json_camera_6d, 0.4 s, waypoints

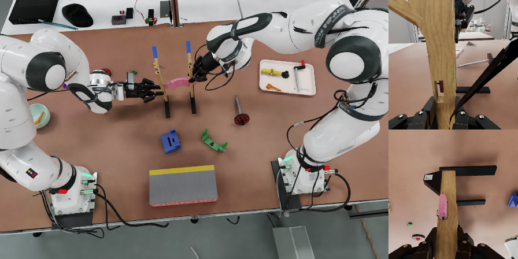R -14 -248 1070, -65 38 66, 10 90 -42, 31. L -169 -198 1133, 97 -4 24, 13 91 -39, 31. Camera 1050, -1 -42 -91
{"right": {"position": [-0.014, -0.248, 1.070], "rotation": [0.755, 0.207, 0.622, 0.099, 0.902, -0.420], "gripper": 0.031}, "left": {"position": [-0.169, -0.198, 1.133], "rotation": [0.204, -0.410, -0.889, 0.133, 0.911, -0.389], "gripper": 0.031}}

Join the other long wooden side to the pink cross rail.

{"right": {"position": [-0.014, -0.248, 1.070], "rotation": [0.755, 0.207, 0.622, 0.098, 0.902, -0.420], "gripper": 0.000}, "left": {"position": [-0.165, -0.198, 1.129], "rotation": [0.206, -0.410, -0.888, 0.132, 0.911, -0.390], "gripper": 0.000}}
